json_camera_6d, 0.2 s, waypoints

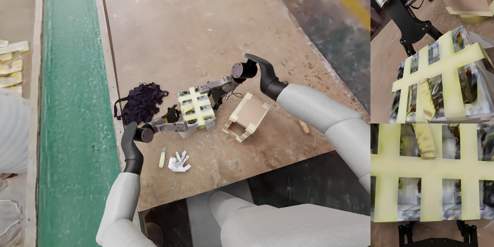R 138 -117 818, -37 35 86, -26 -93 26, 71. L -31 -60 809, 59 -41 70, 23 91 34, 0. Camera 778, -5 -34 -94
{"right": {"position": [0.138, -0.117, 0.818], "rotation": [-0.892, 0.123, -0.434, -0.257, -0.930, 0.264], "gripper": 0.071}, "left": {"position": [-0.031, -0.060, 0.809], "rotation": [0.777, 0.037, -0.628, 0.230, 0.913, 0.338], "gripper": 0.000}}

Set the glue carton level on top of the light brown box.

{"right": {"position": [0.132, -0.117, 0.817], "rotation": [-0.892, 0.127, -0.435, -0.260, -0.930, 0.261], "gripper": 0.071}, "left": {"position": [-0.024, -0.063, 0.807], "rotation": [0.776, 0.048, -0.628, 0.223, 0.912, 0.345], "gripper": 0.001}}
